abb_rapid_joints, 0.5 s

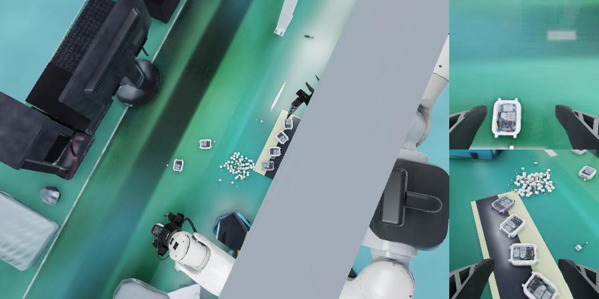R joints -52 30 -3 -136 50 -11 14, 207 -258 100, 46 55 -70, 76 -65 0, 65. L joints 28 -58 -23 -63 -74 52 11, 635 170 69, 51 -19 -84, -35 -94 0, 66. Camera 427 61 1336, 2 -15 -99, -99 -13 0
T_ROB_R: MoveAbsJ [-52.1,30.5,-3.0,-135.6,50.1,-11.1,13.9], vmax, fine, tool0;
T_ROB_R: g_MoveTo 64.6;
T_ROB_L: MoveAbsJ [27.6,-57.7,-23.4,-62.7,-73.9,51.9,10.8], vmax, fine, tool0;
T_ROB_L: g_MoveTo 66.3;

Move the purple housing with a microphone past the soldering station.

T_ROB_R: g_MoveTo 65.9;
T_ROB_L: MoveAbsJ [28.0,-59.7,-23.2,-62.5,-75.0,50.2,14.5], vmax, fine, tool0;
T_ROB_L: g_MoveTo 67.1;
